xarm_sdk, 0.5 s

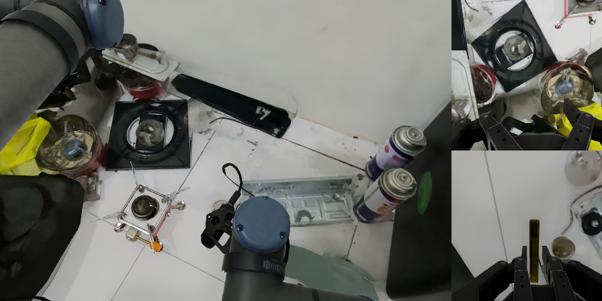R 283 7 37, 0 0 -100, 99 -15 0, 24. L 450 472 221, 0 0 -100, -100 9 0, 87. Camera 149 -7 766, 44 21 -87, 42 -91 -1
right.set_servo_cartesian([282.8, 7.4, 37.1, 179.8, -0.2, 81.6])
right.set_gripper_position(235)
left.set_servo_cartesian([449.8, 471.7, 221.4, -179.9, -0.1, -95.1])
left.set_gripper_position(845)

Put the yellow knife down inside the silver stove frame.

right.set_servo_cartesian([283.7, 10.9, 14.2, 180.2, -0.1, 81.5])
right.set_gripper_position(241)
left.set_servo_cartesian([449.8, 471.6, 221.3, -179.9, -0.1, -95.1])
left.set_gripper_position(850)
